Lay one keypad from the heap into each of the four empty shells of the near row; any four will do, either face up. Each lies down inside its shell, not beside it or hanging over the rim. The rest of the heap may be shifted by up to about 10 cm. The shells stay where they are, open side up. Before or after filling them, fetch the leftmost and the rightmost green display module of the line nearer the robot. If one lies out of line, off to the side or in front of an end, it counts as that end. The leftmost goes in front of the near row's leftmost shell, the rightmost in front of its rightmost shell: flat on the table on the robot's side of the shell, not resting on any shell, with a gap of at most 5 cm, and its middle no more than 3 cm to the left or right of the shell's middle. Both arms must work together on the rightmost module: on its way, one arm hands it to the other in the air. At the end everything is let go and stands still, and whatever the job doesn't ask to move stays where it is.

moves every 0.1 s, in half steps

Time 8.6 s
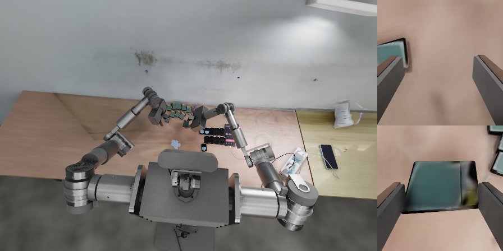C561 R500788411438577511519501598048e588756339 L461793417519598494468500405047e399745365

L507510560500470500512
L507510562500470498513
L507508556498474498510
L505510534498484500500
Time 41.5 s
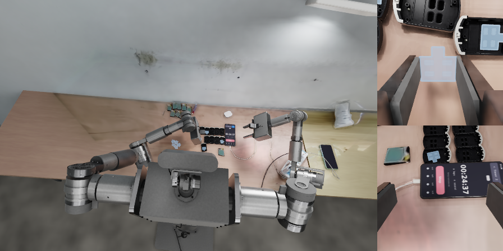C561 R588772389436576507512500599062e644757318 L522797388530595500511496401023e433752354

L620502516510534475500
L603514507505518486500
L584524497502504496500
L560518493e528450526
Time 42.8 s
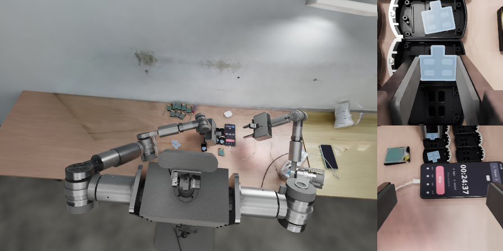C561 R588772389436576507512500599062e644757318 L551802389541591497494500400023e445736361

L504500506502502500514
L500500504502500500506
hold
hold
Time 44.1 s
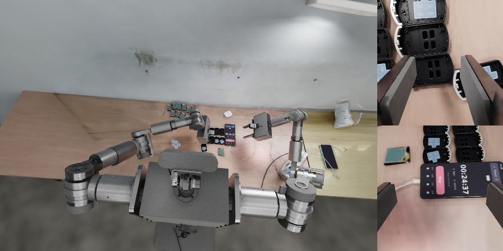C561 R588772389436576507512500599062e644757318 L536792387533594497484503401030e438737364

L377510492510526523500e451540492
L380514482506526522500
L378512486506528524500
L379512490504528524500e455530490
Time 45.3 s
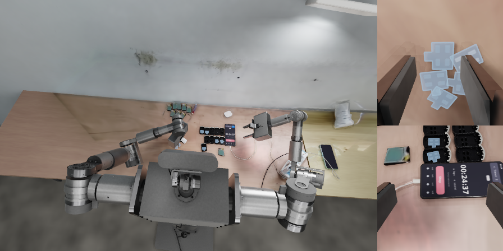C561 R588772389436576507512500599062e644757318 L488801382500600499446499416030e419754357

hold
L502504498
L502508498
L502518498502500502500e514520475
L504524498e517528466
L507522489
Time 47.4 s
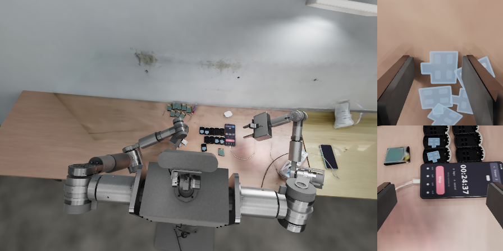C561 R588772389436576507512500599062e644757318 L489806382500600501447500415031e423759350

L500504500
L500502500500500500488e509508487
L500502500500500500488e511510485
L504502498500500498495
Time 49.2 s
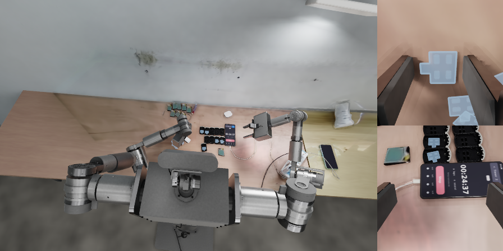C561 R588772389436576507512500599062e644757318 L494806386499600501447500415032e428757351

L500506500
L500504500500500500486
L500502500500500500486
L500500500500500500495
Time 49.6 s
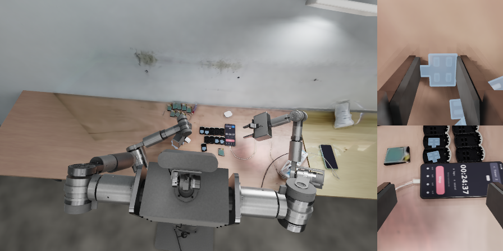C561 R588772389436576507512500599062e644757318 L494806386500600501447500415023e428757351

L500500500500500500495
L500500500500500500495
L500500500500500500505
L500500500500500500514
L500500500500500500507
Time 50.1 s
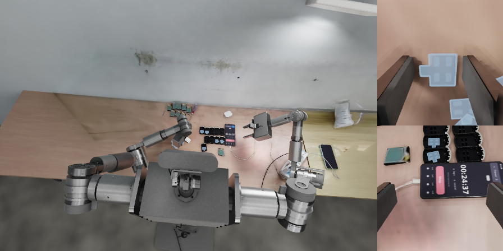C561 R588772389436576507512500599062e644757318 L494806386500600501447500415032e428757351

hold
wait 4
L500502500
L500506500
L500504500
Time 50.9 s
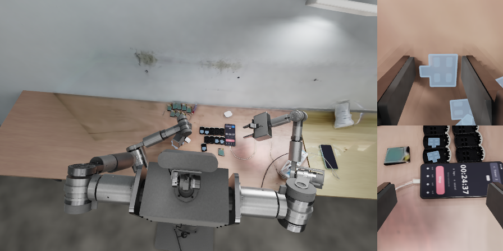C561 R588772389436576507512500599062e644757318 L494807386500600501447500415031e428757351

hold
L500502500500500500487
L500502500500500500487
L498506496498500500495
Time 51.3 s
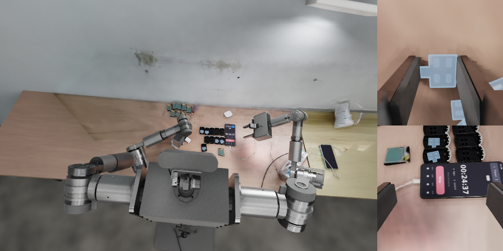C561 R588772389436576507512500599062e644757318 L494807386500600501447501415023e428757351

L498502498498500500495
L500502500500500500495
L500500500500500500505
hold
L498490500
L500476500
L510456501500496498500
L516438505502494496500
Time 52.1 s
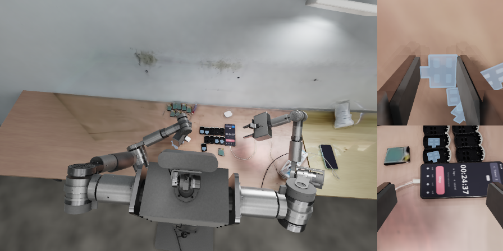C561 R588772389436576507512500599062e644757318 L494801386500600500448500414023e430755352

L551454510501482488500
L581476513498470480500
L603490511494462474500e534482503
L620496514492456471500e531478505
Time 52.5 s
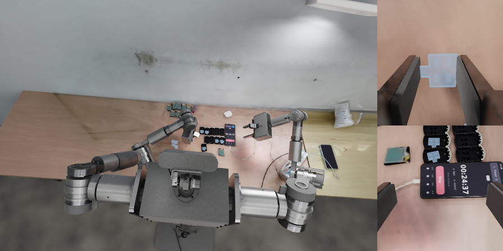C561 R588772389436576507512500599062e644757318 L513796389517599499472504404023e437752352

L616500518490458473500
L617504512488462475500
L600518502493478487500e517454535
L574528502
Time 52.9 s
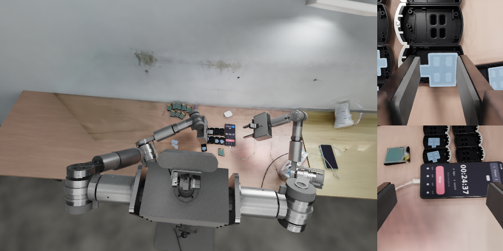C561 R588772389436576507512500599062e644757318 L535798390532595498494500400023e443746355

L547522504
L523512508
L510506505
L500500504
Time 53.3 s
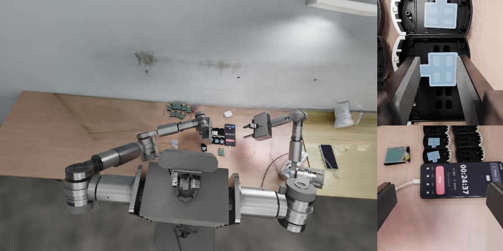C561 R588772389436576507512500599062e644757318 L542802390531595499494501400023e445736361

hold
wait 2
L504502500
L506504499
L506506501
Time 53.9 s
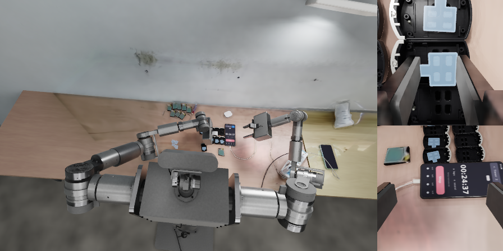C561 R588772389436576507512500599062e644757318 L543802390531595498494500400023e445735361

L508506499
L504502502500500500514
L498500502500500500506
Le498510496
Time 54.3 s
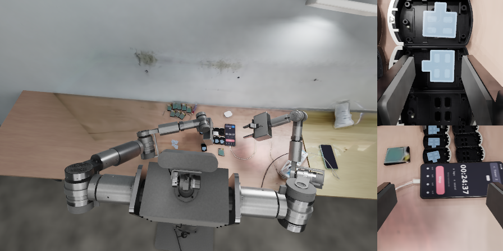C561 R588772389436576507512500599062e644757318 L544803390531595499494500400031e446734362

hold
hold
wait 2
L496490500
L494478501
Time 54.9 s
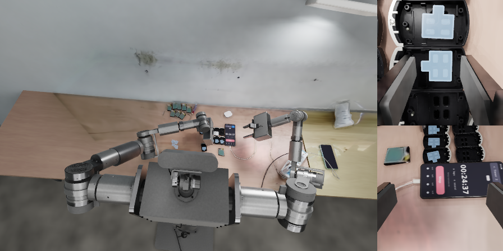C561 R588772389436576507512500599062e644757318 L544801390531595498493500400030e445734362

L478458502500494500500e489518493
L462446503498488504500e485524493
L437468493491468511500
L411486493491450517500
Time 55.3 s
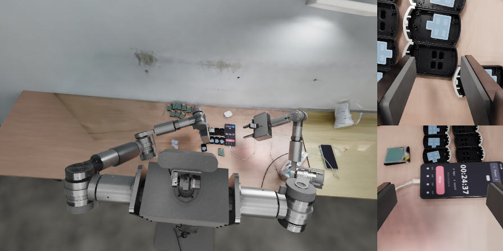C561 R588772389436576507512500599062e644757318 L535793390526596500507498400030e442737362

L393502493492440521500
L385508492492434525500e472550476
L383510492496434524500e475554468
L386510485500432522500
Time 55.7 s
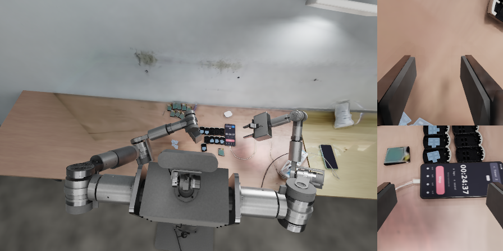C561 R588772389436576507512500599062e644757318 L507794388505600504561500421030e435747358

L389512487504434520500
L393510489506438520500
L417518491503454516500
L443524493503468510500
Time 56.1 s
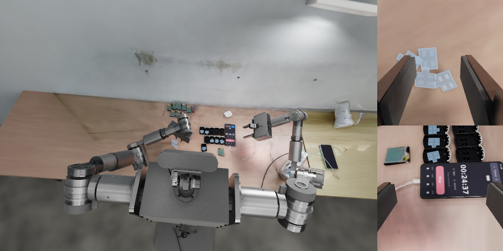C561 R588772389436576507512500599062e644757318 L487796387490599507587512452030e429754353

L469528495502482506500
L492530497
L498516500
L498504500
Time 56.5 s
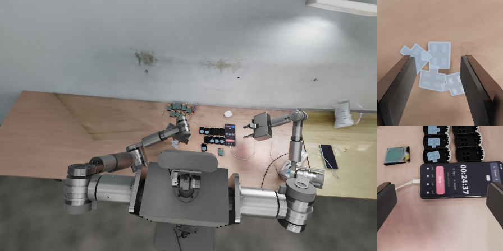C561 R588772389436576507512500599062e644757318 L484800386488599507589514457030e428757351

hold
hold
L498506500500500498500
L498510502
L494520504498500496500
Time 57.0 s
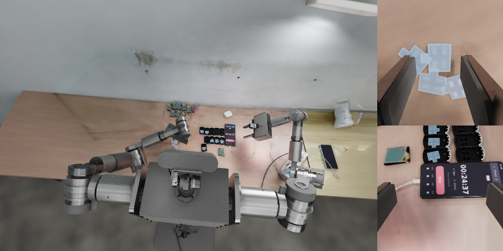C561 R588772389436576507512500599062e644757318 L484801387488599507589513457030e427757351

L495528506495500492500
L492524505
L494516502
L498510500e505508490
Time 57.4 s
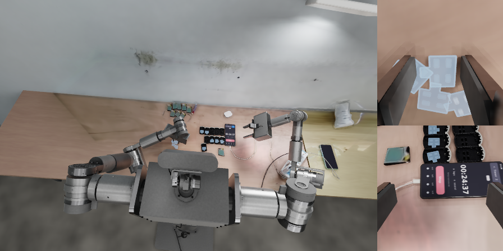C561 R588772389436576507512500599062e644757318 L483806388492600505589510456030e424759350

L498504500e507508489
L502504498500500500488
L500504498500500500488
L498502498500500500495
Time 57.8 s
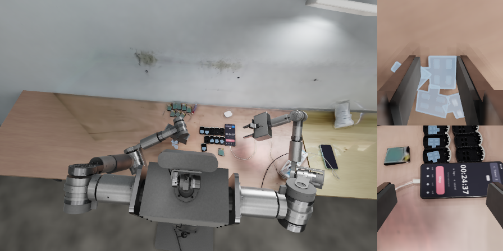C561 R588772389436576507512500599062e644757318 L484806388492600505589509456023e425760349

L498502500500500500495
L498502500500500502495
L498502500500498502505
hold
hold
